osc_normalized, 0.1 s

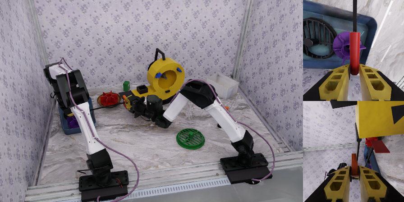R 402 168 128, 77 64 2, -4 8 -100, 14. L 376 454 101, -5 -15 -99, -95 -31 9, 18. Camera -735 226 941, 80 -13 -58, -16 -99 0

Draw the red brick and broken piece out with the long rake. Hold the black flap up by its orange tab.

[0.000, -0.008, -0.013, -0.024, 0.007, 0.010, 1.00, 0.002, 0.001, -0.004, 0.000, 0.000, 0.000, 1.00]
